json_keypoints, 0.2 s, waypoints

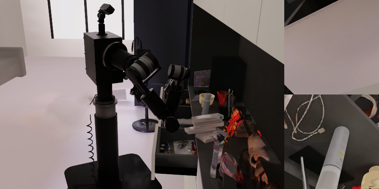R 402 -301 170, 65 -41 -63, -55 -84 -2, 114, tips -110 -42 144, -160 -172 130, -134 -193 129, -108 -212 122. L 483 415 -83, 91 29 -30, 29 -96 -4, 114, tips -112 41 144, -161 174 130, -135 196 130, -109 215 121. Base. Camera -482 -1761 821, 36 87 -34, 92 -38 0
{"right": {"points": [323.9, -251.2, 246.3, 439.2, -244.8, 171.8, 365.6, -356.7, 168.8], "thumb": [-109.8, -41.5, 143.9], "index": [-160.4, -172.1, 130.2], "middle": [-134.3, -193.0, 129.5], "ring": [-107.9, -212.1, 121.8]}, "left": {"points": [374.3, 380.6, -47.3, 502.9, 351.1, -85.9, 464.0, 479.2, -80.7], "thumb": [-111.7, 41.2, 144.2], "index": [-160.7, 174.1, 129.9], "middle": [-135.4, 196.0, 129.5], "ring": [-109.1, 215.2, 121.4]}, "base": [0.0, 0.0, 0.000]}

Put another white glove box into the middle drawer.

{"right": {"points": [315.9, -302.7, 248.0, 432.6, -293.9, 175.9, 363.9, -408.9, 175.2], "thumb": [-109.9, -42.3, 143.6], "index": [-160.3, -172.1, 130.3], "middle": [-134.3, -192.9, 129.5], "ring": [-107.9, -212.0, 121.9]}, "left": {"points": [374.5, 380.4, -47.2, 503.0, 350.9, -85.9, 464.1, 479.0, -80.7], "thumb": [-111.7, 41.4, 144.1], "index": [-160.5, 173.9, 130.0], "middle": [-135.2, 195.7, 129.7], "ring": [-108.6, 214.6, 121.7]}}
